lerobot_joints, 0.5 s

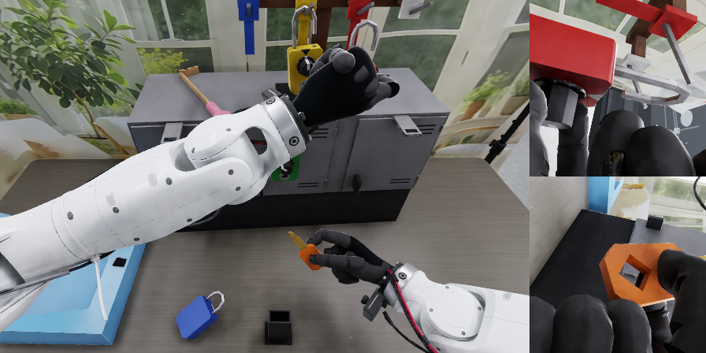R joints -44 -28 -6 -96 44 -32 -14, 406 -97 189, -9 98 16, -89 -15 44, 4, tips -24 -146 194, -15 -148 186, -16 -120 109, -5 -119 103, 9 -115 89. L joints 31 -67 -23 -97 105 9 5, 513 -157 473, 82 -36 -44, 7 -70 71, 19, tips -29 158 177, -16 173 172, -9 140 101, 4 137 77, 16 137 66. Camera 78 -9 697, 73 0 -69, 0 -100 0
{"right_j1.pos": -43.9, "right_j2.pos": -28.1, "right_j3.pos": -6.1, "right_j4.pos": -95.9, "right_j5.pos": 43.5, "right_j6.pos": -32.1, "right_j7.pos": -13.9, "right_grip.pos": 5, "right_thumb_x.pos": -23.8, "right_thumb_y.pos": -145.9, "right_thumb_z.pos": 193.6, "right_index_x.pos": -14.8, "right_index_y.pos": -148.0, "right_index_z.pos": 186.4, "right_middle_x.pos": -15.9, "right_middle_y.pos": -119.8, "right_middle_z.pos": 109.1, "right_ring_x.pos": -4.9, "right_ring_y.pos": -118.9, "right_ring_z.pos": 102.9, "right_little_x.pos": 8.9, "right_little_y.pos": -115.1, "right_little_z.pos": 89.3, "left_j1.pos": 30.7, "left_j2.pos": -67.0, "left_j3.pos": -22.9, "left_j4.pos": -97.3, "left_j5.pos": 105.0, "left_j6.pos": 8.9, "left_j7.pos": 5.2, "left_grip.pos": 21, "left_thumb_x.pos": -28.7, "left_thumb_y.pos": 157.7, "left_thumb_z.pos": 176.9, "left_index_x.pos": -16.0, "left_index_y.pos": 173.2, "left_index_z.pos": 172.3, "left_middle_x.pos": -8.7, "left_middle_y.pos": 139.7, "left_middle_z.pos": 101.5, "left_ring_x.pos": 4.4, "left_ring_y.pos": 136.9, "left_ring_z.pos": 76.9, "left_little_x.pos": 15.7, "left_little_y.pos": 136.9, "left_little_z.pos": 65.6}

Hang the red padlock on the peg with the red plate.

{"right_j1.pos": -44.8, "right_j2.pos": -25.8, "right_j3.pos": -6.2, "right_j4.pos": -91.4, "right_j5.pos": 29.0, "right_j6.pos": -36.6, "right_j7.pos": -21.2, "right_grip.pos": 0, "right_thumb_x.pos": -24.4, "right_thumb_y.pos": -146.1, "right_thumb_z.pos": 193.6, "right_index_x.pos": -15.0, "right_index_y.pos": -148.5, "right_index_z.pos": 186.8, "right_middle_x.pos": -15.9, "right_middle_y.pos": -119.8, "right_middle_z.pos": 109.1, "right_ring_x.pos": -4.9, "right_ring_y.pos": -118.9, "right_ring_z.pos": 102.9, "right_little_x.pos": 9.0, "right_little_y.pos": -115.0, "right_little_z.pos": 89.4, "left_j1.pos": 30.5, "left_j2.pos": -67.1, "left_j3.pos": -22.9, "left_j4.pos": -97.0, "left_j5.pos": 105.4, "left_j6.pos": 8.9, "left_j7.pos": 5.4, "left_grip.pos": 0, "left_thumb_x.pos": -29.0, "left_thumb_y.pos": 158.0, "left_thumb_z.pos": 176.8, "left_index_x.pos": -16.3, "left_index_y.pos": 173.7, "left_index_z.pos": 172.6, "left_middle_x.pos": -8.7, "left_middle_y.pos": 139.7, "left_middle_z.pos": 101.5, "left_ring_x.pos": 4.4, "left_ring_y.pos": 137.0, "left_ring_z.pos": 76.9, "left_little_x.pos": 15.7, "left_little_y.pos": 137.0, "left_little_z.pos": 65.5}
